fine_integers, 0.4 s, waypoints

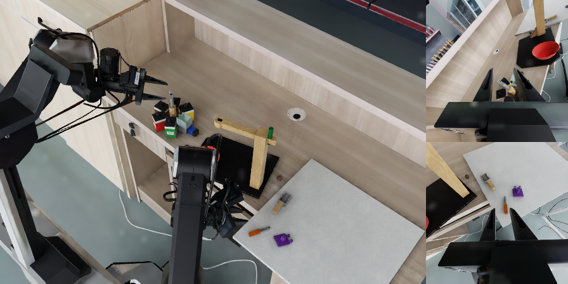R 351 -218 94, 73 -41 -55, -49 -87 -1, 27. L 498 207 186, 60 -78 -18, -72 -43 -55, 39. Camera -151 -547 1073, 50 43 -75, 65 -76 0
35122,-21838,9440,24860,-6593,13501,2730,49774,20729,18573,16502,-15473,18627,3918

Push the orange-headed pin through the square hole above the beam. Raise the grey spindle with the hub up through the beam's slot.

33747,-23145,5733,25049,-6495,13057,2844,50464,24198,16097,18914,-11991,17188,3982
